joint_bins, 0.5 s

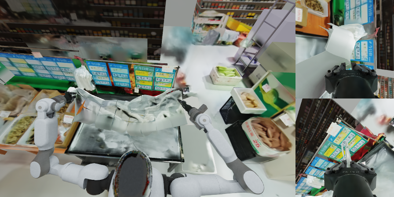R joints 55 10 -76 112 164 -11 33, 592 -270 536, 85 38 -38, -10 -59 -80, 10. L joints 37 -8 -41 -89 -167 1 -75, 559 586 570, 82 7 -57, 57 -2 82, 19. Camera -54 -49 1323, 63 4 -77, 7 -100 1

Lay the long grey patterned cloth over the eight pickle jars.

122 141 129 112 128 127 122 0 61 105 180 143 151 134 117 0
